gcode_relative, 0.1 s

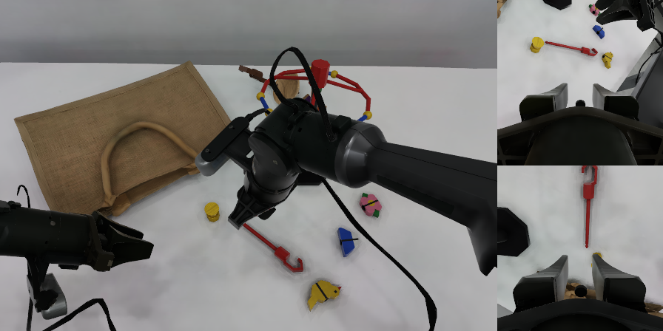R 297 1 148, 19 10 -98, -77 64 -8, 25. L 213 173 165, 17 -73 -66, -60 -61 52, 31. Camera 4 1 698, 54 4 -84, 3 -100 -2

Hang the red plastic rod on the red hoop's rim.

T1 G91 G1 X0.6 Y1.1 Z-10.2 A-0.4 B1.0 C0.1 S27.2
T2 G91 G1 X0.0 Y0.0 Z0.0 A0.0 B0.0 C0.0 S31.9
